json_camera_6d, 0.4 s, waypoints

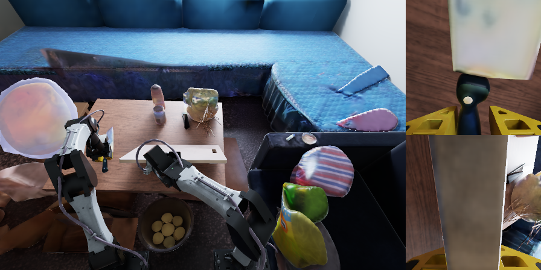R -123 102 751, -8 -13 99, 1 -99 -13, 15. L -480 117 880, -1 64 77, 96 -22 20, 23. Camera 830, 2 -63 -78
{"right": {"position": [-0.123, 0.102, 0.751], "rotation": [-0.997, -0.001, -0.081, 0.012, -0.991, -0.133], "gripper": 0.015}, "left": {"position": [-0.480, 0.117, 0.880], "rotation": [-0.293, -0.735, 0.611, 0.956, -0.217, 0.197], "gripper": 0.023}}

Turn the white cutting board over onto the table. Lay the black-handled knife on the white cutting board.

{"right": {"position": [-0.105, 0.225, 0.817], "rotation": [-1.000, -0.017, 0.025, -0.001, -0.800, -0.600], "gripper": 0.000}, "left": {"position": [-0.480, 0.117, 0.880], "rotation": [-0.293, -0.735, 0.611, 0.956, -0.217, 0.197], "gripper": 0.000}}
